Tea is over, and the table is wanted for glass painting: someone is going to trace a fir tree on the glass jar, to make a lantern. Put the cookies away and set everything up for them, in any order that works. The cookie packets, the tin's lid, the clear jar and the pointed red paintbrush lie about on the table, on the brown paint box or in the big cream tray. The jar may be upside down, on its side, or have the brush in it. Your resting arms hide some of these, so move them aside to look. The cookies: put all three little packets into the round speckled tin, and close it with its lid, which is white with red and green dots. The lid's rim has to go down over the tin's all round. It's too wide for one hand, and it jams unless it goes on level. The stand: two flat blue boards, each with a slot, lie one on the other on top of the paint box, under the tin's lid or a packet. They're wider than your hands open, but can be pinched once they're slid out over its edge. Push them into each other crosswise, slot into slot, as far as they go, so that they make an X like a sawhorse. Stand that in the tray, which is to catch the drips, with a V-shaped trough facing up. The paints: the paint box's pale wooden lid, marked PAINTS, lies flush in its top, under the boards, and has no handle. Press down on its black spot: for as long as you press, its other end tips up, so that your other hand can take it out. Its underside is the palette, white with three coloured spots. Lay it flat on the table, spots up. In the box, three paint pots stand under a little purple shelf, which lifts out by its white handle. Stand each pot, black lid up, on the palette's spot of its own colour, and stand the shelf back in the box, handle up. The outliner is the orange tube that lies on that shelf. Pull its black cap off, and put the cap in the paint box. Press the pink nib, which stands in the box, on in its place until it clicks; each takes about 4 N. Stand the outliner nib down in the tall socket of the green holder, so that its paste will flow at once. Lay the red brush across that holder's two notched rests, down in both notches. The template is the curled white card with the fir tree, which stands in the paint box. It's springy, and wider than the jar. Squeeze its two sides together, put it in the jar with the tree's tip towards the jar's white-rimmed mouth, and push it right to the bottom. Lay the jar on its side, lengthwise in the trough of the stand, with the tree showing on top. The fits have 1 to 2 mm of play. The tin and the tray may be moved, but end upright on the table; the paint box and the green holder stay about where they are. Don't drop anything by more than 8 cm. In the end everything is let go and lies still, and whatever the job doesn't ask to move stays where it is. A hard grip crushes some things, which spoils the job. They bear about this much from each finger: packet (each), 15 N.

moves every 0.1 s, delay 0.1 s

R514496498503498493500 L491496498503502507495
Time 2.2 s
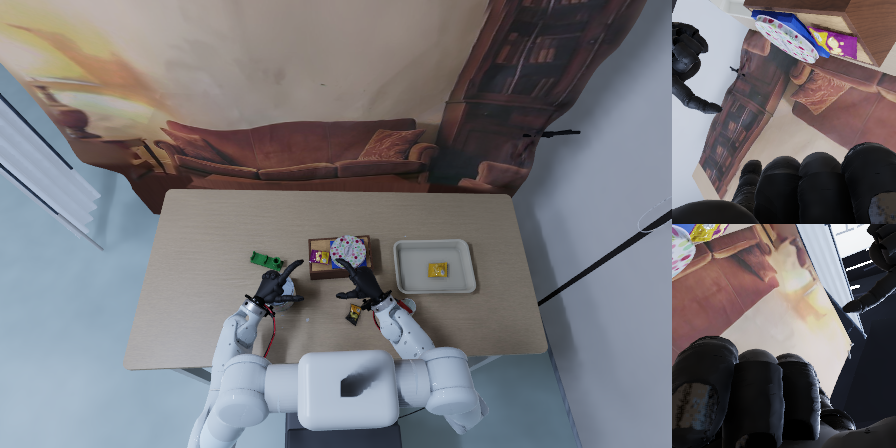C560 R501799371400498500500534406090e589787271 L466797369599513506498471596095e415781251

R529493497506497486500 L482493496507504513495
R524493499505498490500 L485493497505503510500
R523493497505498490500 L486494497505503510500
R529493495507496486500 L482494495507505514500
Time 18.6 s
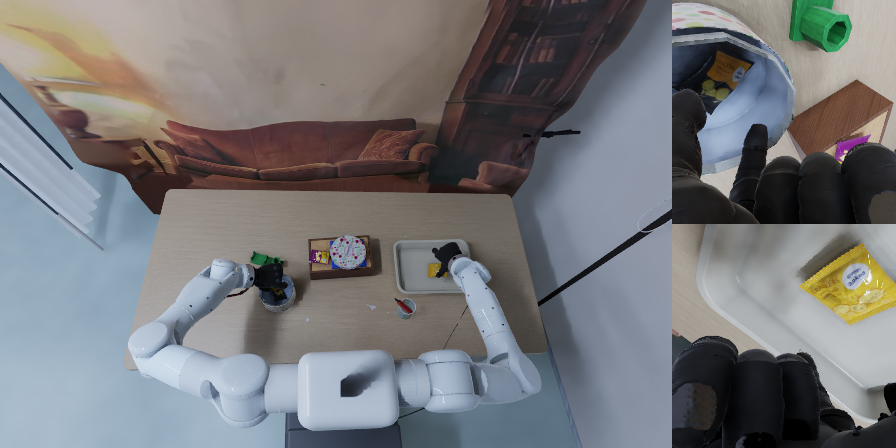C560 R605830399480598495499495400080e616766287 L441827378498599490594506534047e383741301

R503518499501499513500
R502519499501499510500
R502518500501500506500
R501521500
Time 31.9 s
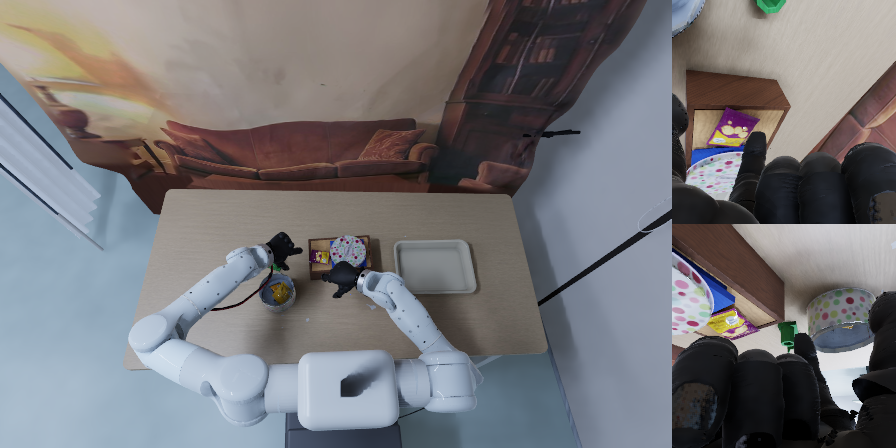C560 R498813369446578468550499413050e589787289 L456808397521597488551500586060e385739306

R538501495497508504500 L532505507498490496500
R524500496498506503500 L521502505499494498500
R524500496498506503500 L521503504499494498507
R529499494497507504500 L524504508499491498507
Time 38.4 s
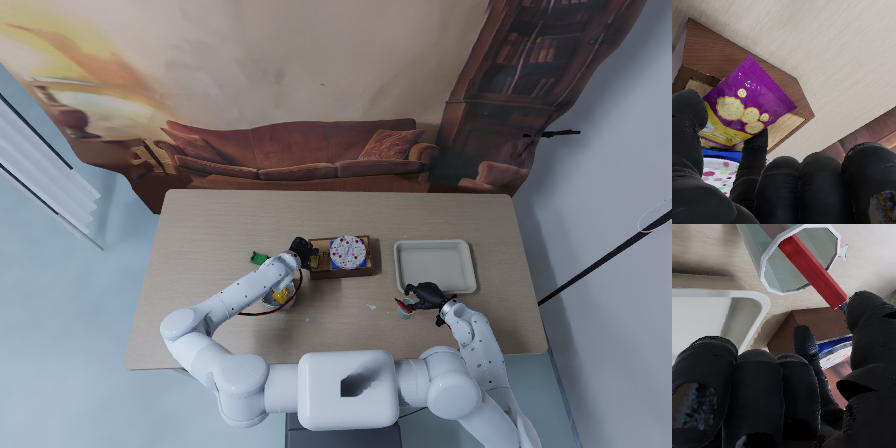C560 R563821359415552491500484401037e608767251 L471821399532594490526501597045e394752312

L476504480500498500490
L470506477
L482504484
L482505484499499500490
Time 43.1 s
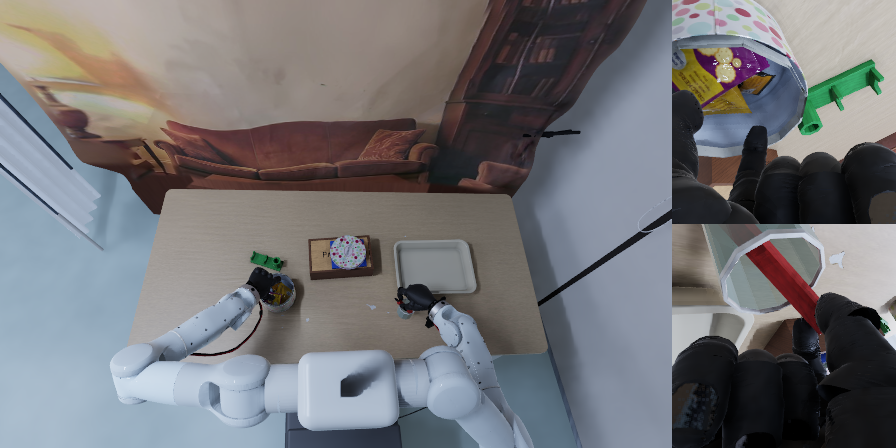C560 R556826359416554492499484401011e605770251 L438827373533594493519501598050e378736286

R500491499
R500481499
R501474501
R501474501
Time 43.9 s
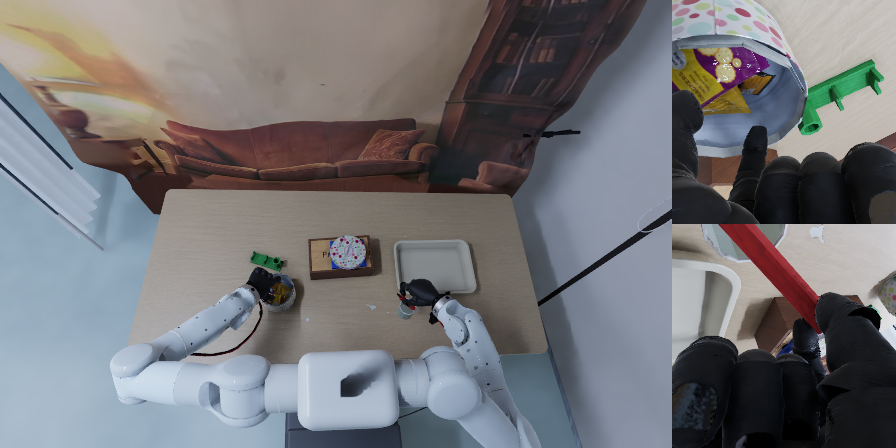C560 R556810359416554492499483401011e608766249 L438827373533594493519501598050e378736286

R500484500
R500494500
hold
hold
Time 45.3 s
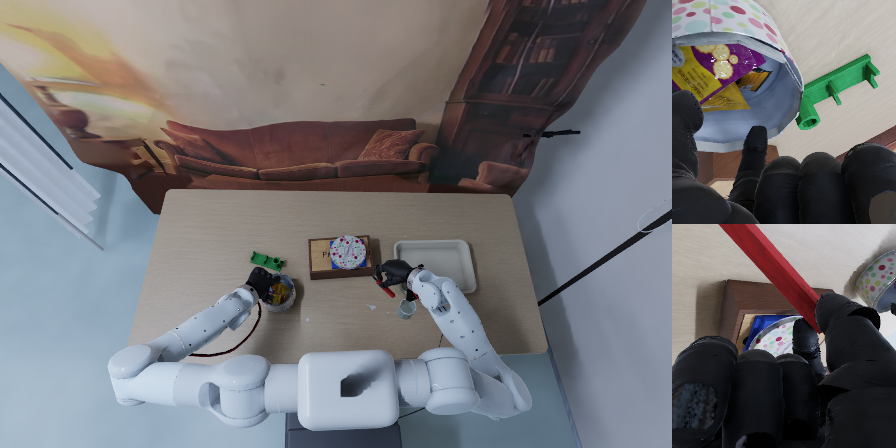C560 R532799370420555475503463407011e609773282 L437822374532595497523495597050e377733284

R467488518494497498500 L498472502511507503500
R467488519494497499500 L503472504511507502500
R467488519494497499500 L506473504511507502500
R468488520494498498500 L509474506511507503495
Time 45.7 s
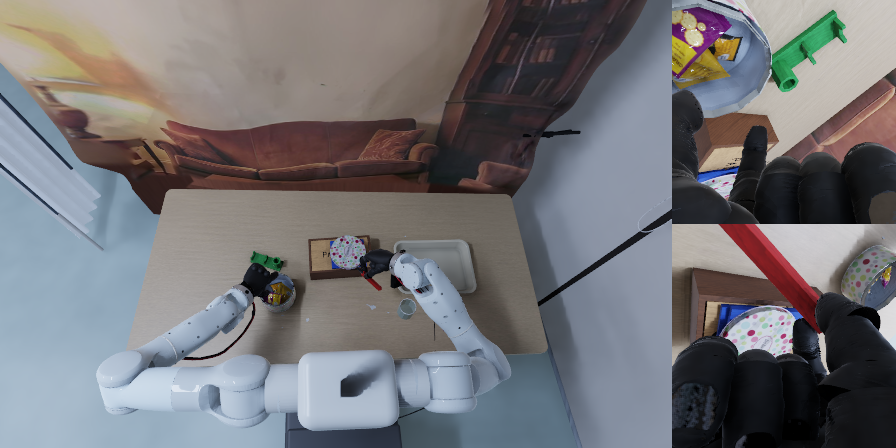C560 R519795376423554467506454412011e601776300 L437810375528596509534481592050e376727280

R468488519494498498500 L512475506511507503495
R468489519494498498500 L514475507511507502500
R468489519494498498500 L517476507511507502500
R468489519493497498500 L520476508511507502500
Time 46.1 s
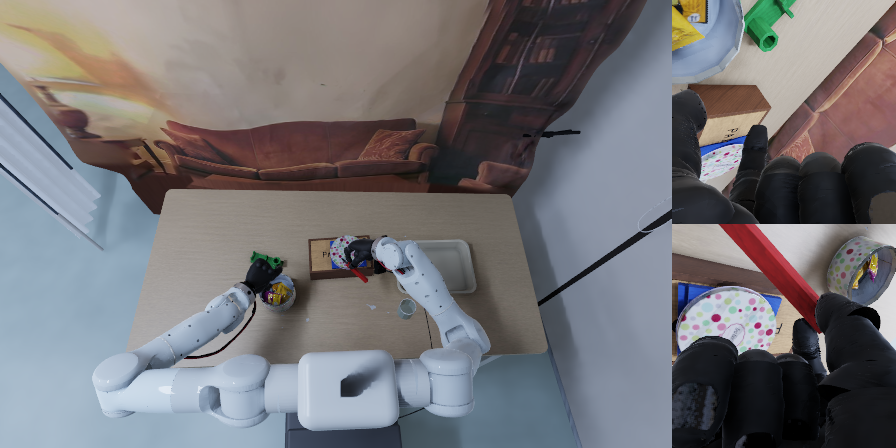C560 R506791383425553459507445417011e590775317 L442801377525595522544469584048e376726279

R469489519493497498500 L522476508511507502500
R469490519494498498500 L525477509512507502495
R469490518494498498500 L528478509511507502495
R469490518493498498500 L530479509511508502500
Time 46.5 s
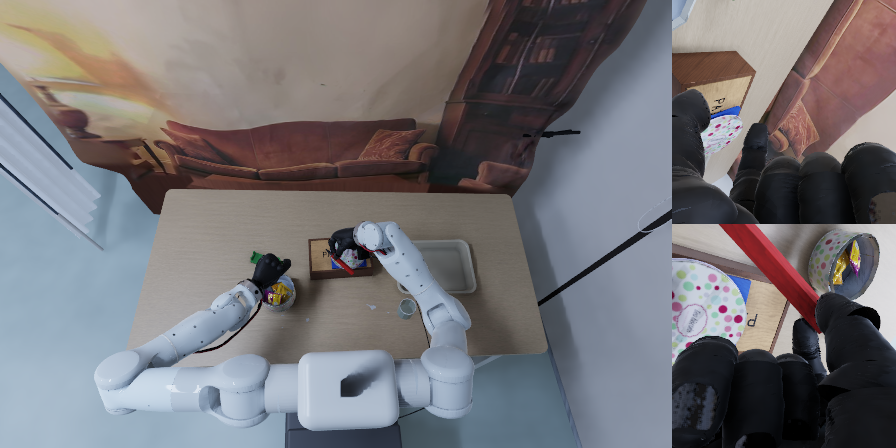C560 R493787389429550451509437423011e577769331 L452792381523591534554459574042e377728282

R470490519493499498500 L531480510511507502500
R471490518493498498500e471471526 L532483510509506501500
R473491516494498498500e473470523 L532484509509506501500
R482493514497499498500 L522489507506504501500
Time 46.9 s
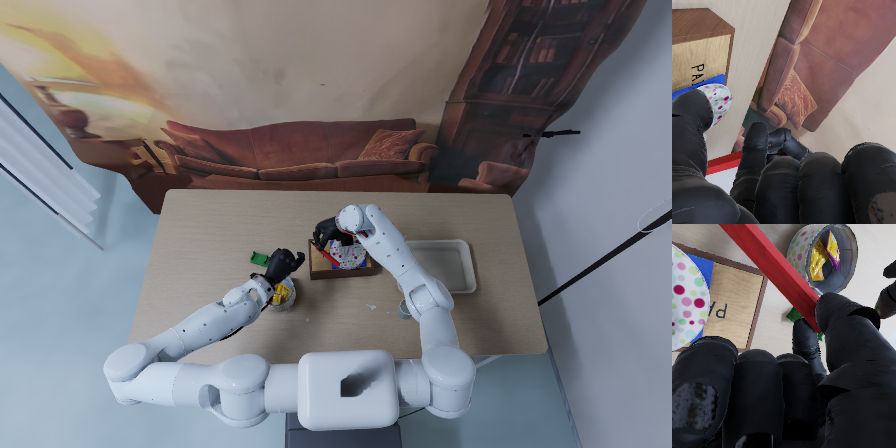C560 R481783395431546444509429430011e565760340 L464784385524586544562451562042e378733287

R484494510497499499500 L518493506504503501500
R485495510497499499500 L517494506505503501500
R486495508497499499500 L517494505504503500500e505515507
R489496507497499499500 L513496505503502500500e505514505
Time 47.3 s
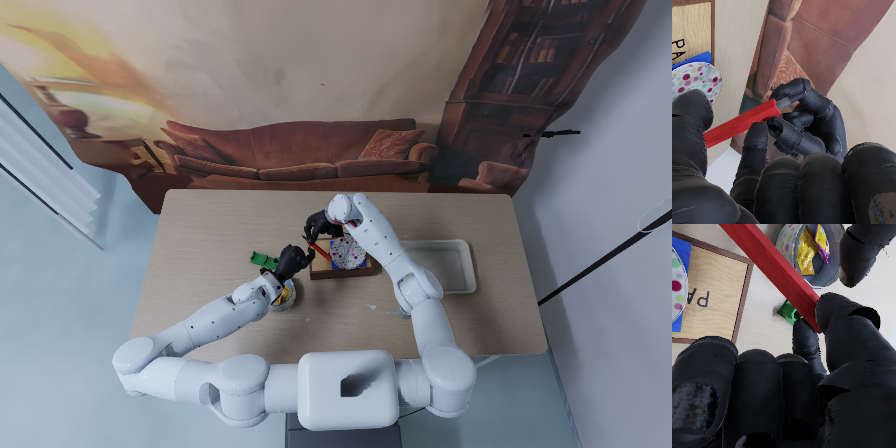C560 R474781399432544441509426434011e556753344 L471781387525584549565448556042e379737291

R491497506 L511497503
R492497505499500499500 L509498502502501500500
R493497504499500499500e494486505 L508498502
R494497504e494485505 L507498502502501500500
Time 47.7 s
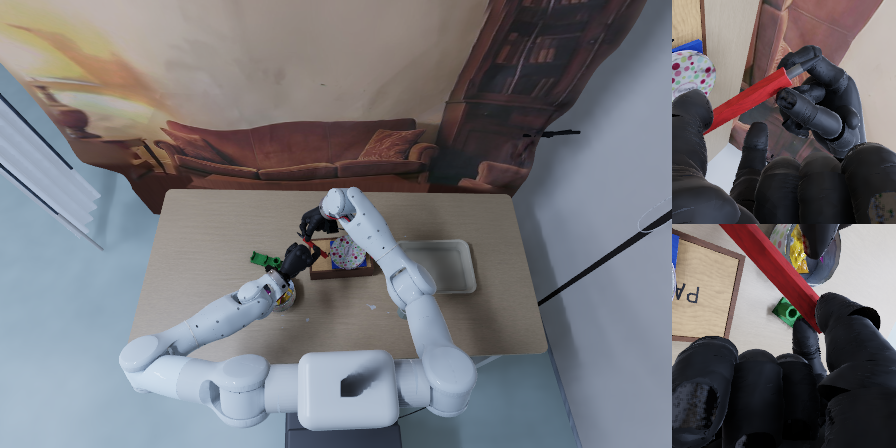C560 R471780400433543439509423436011e551748346 L475780388526583550566447553042e381741293

R496499505499499498500 L507498502
R494499504 L507499502501501501500
R496498503 L505499502
R499499502 L502500501
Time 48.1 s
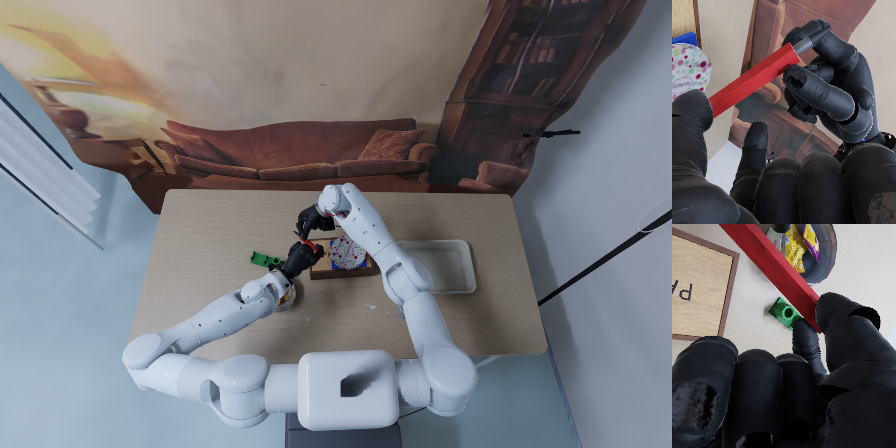C560 R469780401434543438509423437011e549744347 L477779389525582552567447552042e382742294

hold
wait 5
L503505503501500499500
L505510507
L503509504
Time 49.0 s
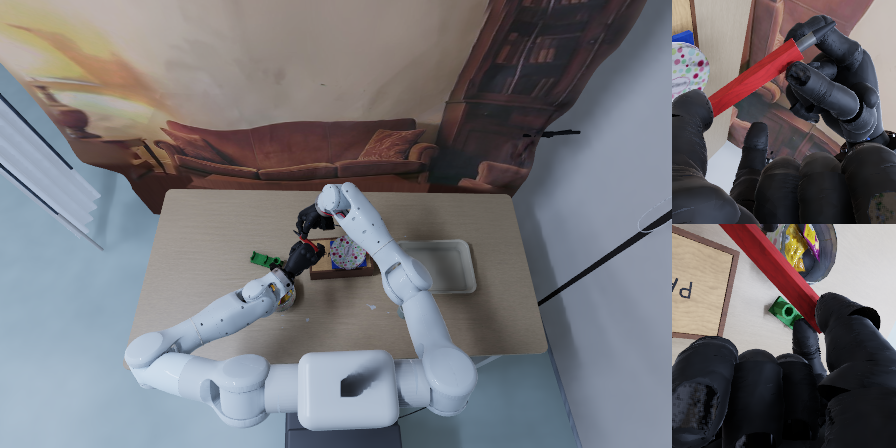C560 R469780402434543438509423437011e548744347 L478781391526581552567446551042e382744296

L502507504500500499500
L503507505501501498500
L503508505
L501505503
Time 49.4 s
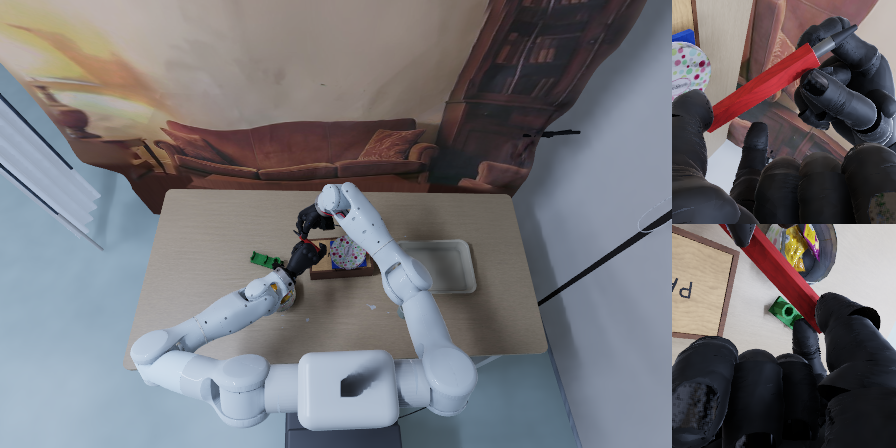C560 R469780402434543438509423437011e548744347 L479784393527580553567445550042e384746297

L502504502
L503505503500500499500
L503506503
L502506503501500499500
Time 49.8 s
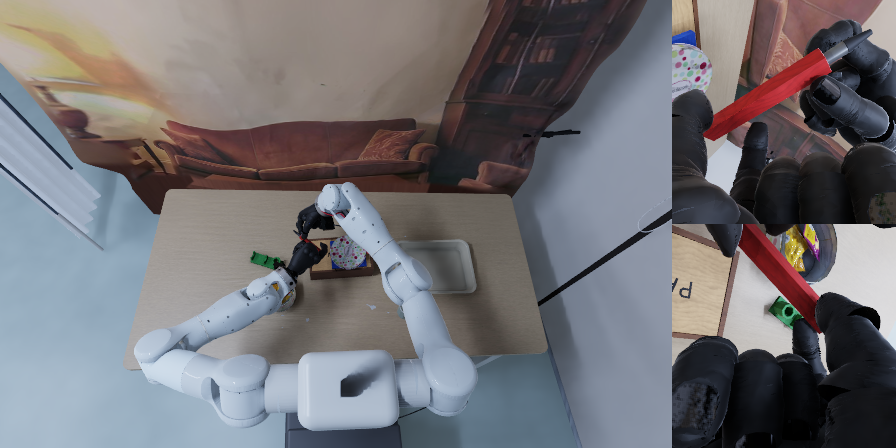C560 R469780402434543438509423437011e548744347 L480786394528580553566444550042e385748299

L502504502
L501503501500500499465
L500500500500500499465
L500500500500500500493
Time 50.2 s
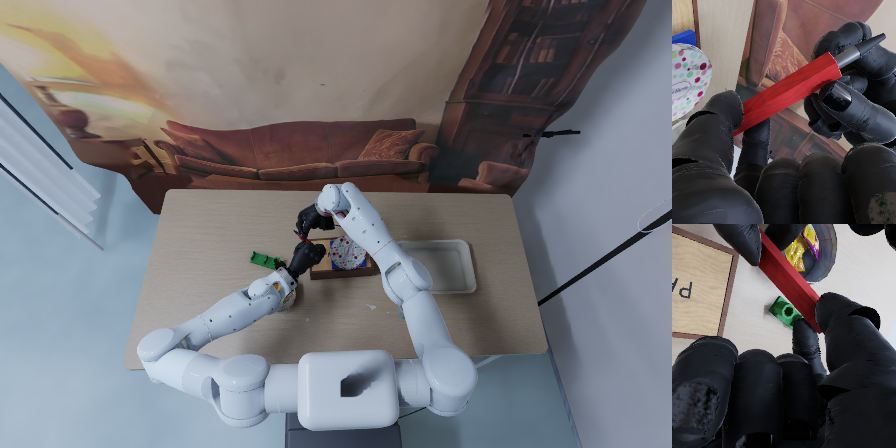C560 R469779402434543438509423437011e548744347 L481787394529579553566443549010e386749299

hold
hold
hold
L499500500500500500505
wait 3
R500500500500500500524
R500500500500500500524
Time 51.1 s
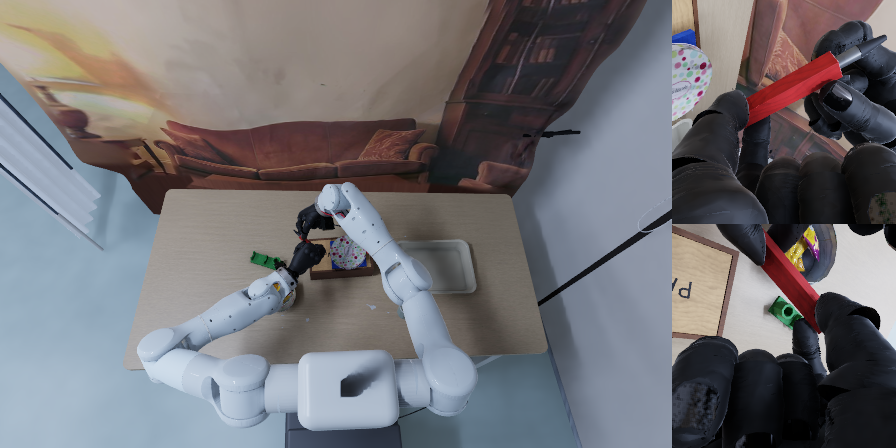C560 R469779402434543438509423437017e548744347 L481787394529580553566443549010e386749299

R500500500500500500511
hold
hold
hold
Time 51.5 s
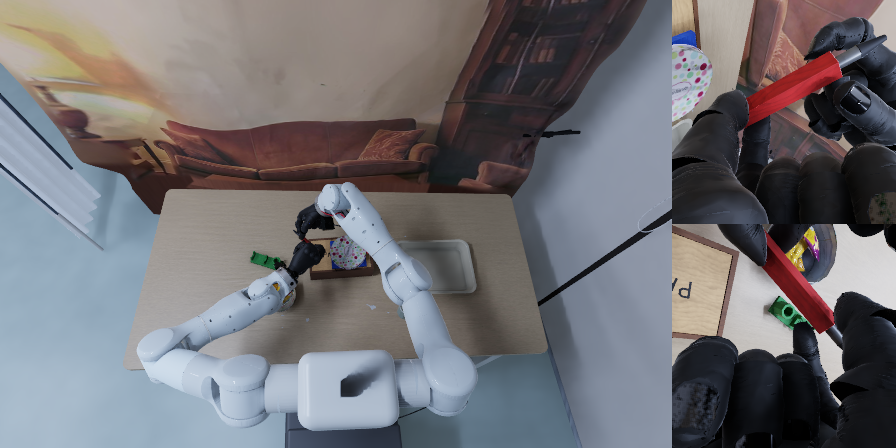C560 R469779402434543438509423437028e549743347 L481787394529580553566443549010e385749299

hold
R510493509
R521487518
R523494515506499500500 L489509503494497500500
R521505507511497499500 L477518507489494499500
R515510500511495498500 L476517508490494500500
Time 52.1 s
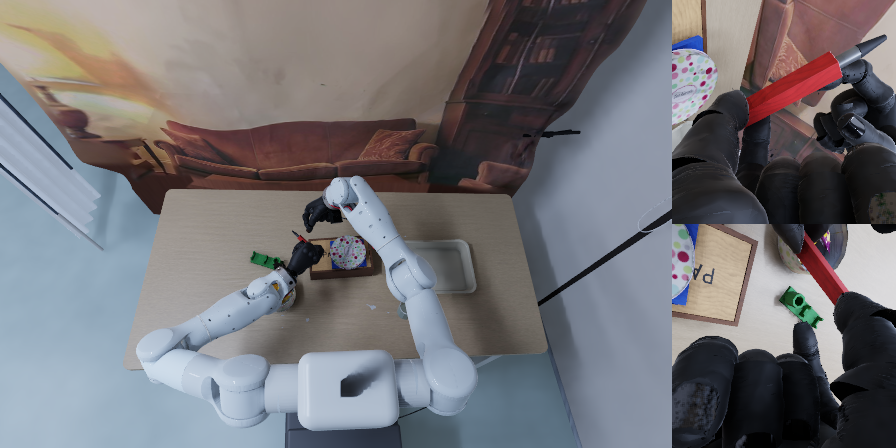C560 R477777407436549441510428431028e553743348 L476791395528583548563447557010e385748298

R514511499511495498500 L476517508490495500500
R516511500513494499500 L474519508489494500500
R515511500511495499500 L475517509491494500500
R515511500511495498500 L476517508490495500500
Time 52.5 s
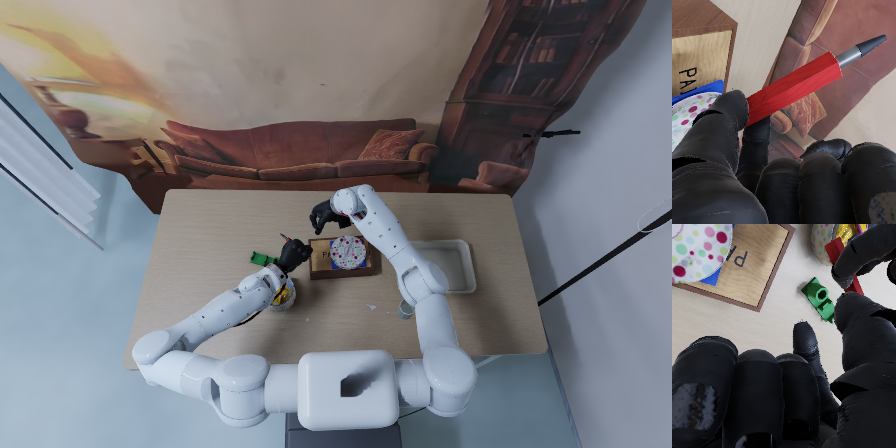C560 R484781408441559445514440421028e563749346 L467798398525590537558456569010e384747297

R516511500513494498500 L473519509488494500500
R515511499511495499500 L476515509491494500500
R515511499511495499500 L476516509491495500500
R517512500513495498500 L473520509488494500500
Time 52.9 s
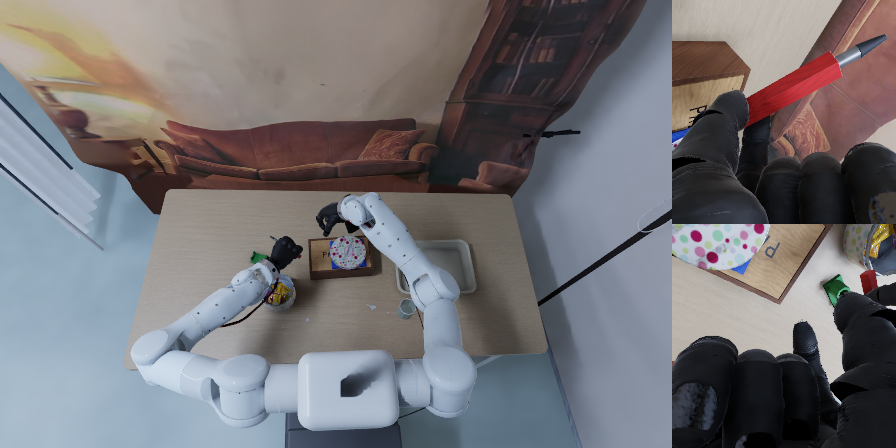C560 R490785410446570453519455413028e572754343 L457806400524594524552467579010e384746298

R515511499511496498500 L475516510490494500500
R514511498511495499500 L477515509490495500500
R516512499513494499500 L475519509489494500500
R516512499510495498500 L477516509491494500500e504507503
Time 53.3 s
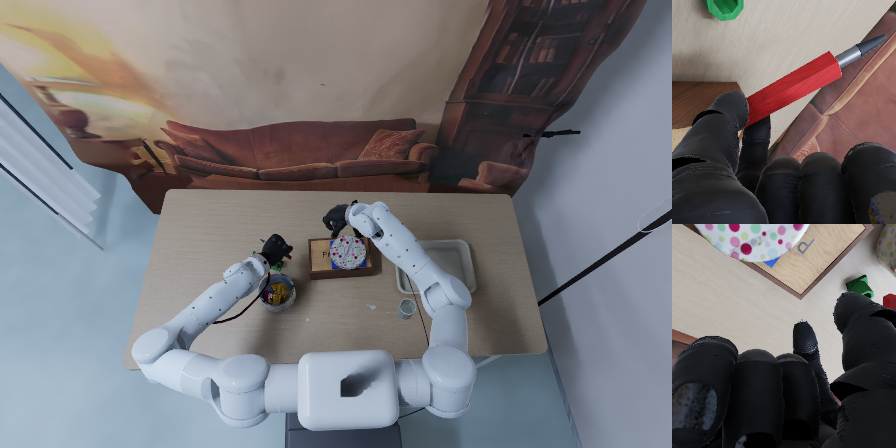C560 R497789411450579463524472407028e580758338 L447814404524597510544480587010e385747299

R515511498510495498500 L477517509490495500500e505508505
R516511500513495498500 L474520509488494499500
R515512499511496499500 L475517509490494500500
R515512498510495499500 L476516510490494500500
